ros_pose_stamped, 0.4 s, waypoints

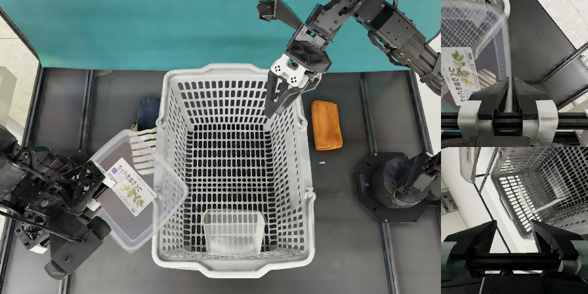R 39 -77 422, -57 47 -68, 50 -45 -74, 48. L -146 243 356, -7 -21 -97, -71 70 -10, 4. Camera -239 21 953, 35 0 -94, 1 -100 0
right_pose: {position: {x: 0.0390, y: -0.0771, z: 0.4217}, orientation: {x: -0.834, y: -0.376, z: 0.175, w: 0.363}}
right_gripper: {position: 0.0484}
left_pose: {position: {x: -0.1464, y: 0.2432, z: 0.3561}, orientation: {x: 0.381, y: -0.918, z: 0.087, w: 0.073}}
left_gripper: {position: 0.0035}

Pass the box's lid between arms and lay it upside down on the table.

right_pose: {position: {x: -0.0021, y: -0.0472, z: 0.3605}, orientation: {x: -0.711, y: -0.549, z: 0.282, w: 0.337}}
right_gripper: {position: 0.0491}
left_pose: {position: {x: -0.1837, y: 0.3478, z: 0.3239}, orientation: {x: 0.153, y: -0.988, z: 0.007, w: 0.008}}
left_gripper: {position: 0.0000}
